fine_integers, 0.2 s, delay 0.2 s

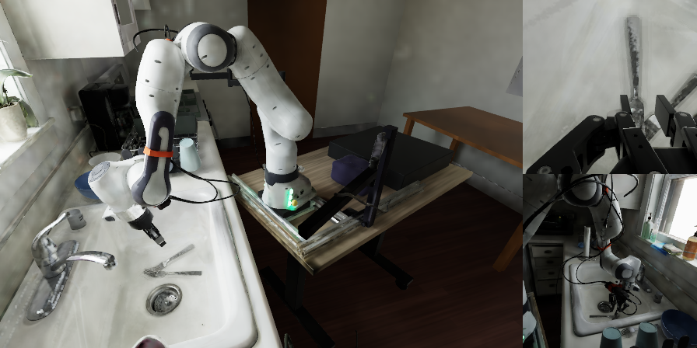R 451 -96 -79, -30 -5 -95, -18 98 0, 30. Camera 541 676 605, -48 -71 -51, -83 56 0
45103,-9582,-7866,2595,-28202,347,3024

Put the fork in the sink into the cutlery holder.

46224,-9949,-9426,2873,-28140,519,3000
